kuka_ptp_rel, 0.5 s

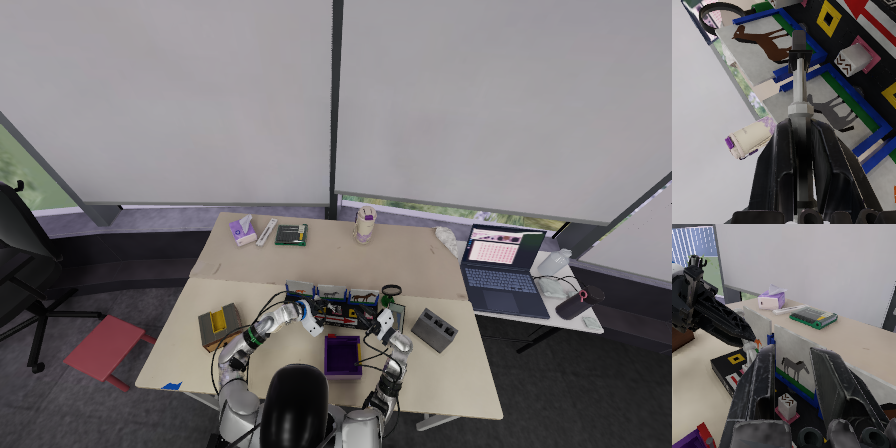R joints -27 -19 -31 -22 9 45 70, 329 -132 202, 64 77 0, 77 -64 0, 22. L joints -56 37 -34 -7 40 -12 -51, 358 -18 156, 54 -65 -54, -16 55 -82, 11. Camera -56 -62 1019, 67 3 -74, 8 -100 3

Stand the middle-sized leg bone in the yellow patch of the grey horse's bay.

R: PTP_REL {A1 0.06, A2 -0.04, A3 0.17, A4 0.14, A5 0.10, A6 -0.19, A7 -0.23}
R: GRIP(22.9)
L: PTP_REL {A1 -17.06, A2 -7.08, A3 -18.05, A4 11.27, A5 18.11, A6 -9.44, A7 -13.99}
L: GRIP(0.0)
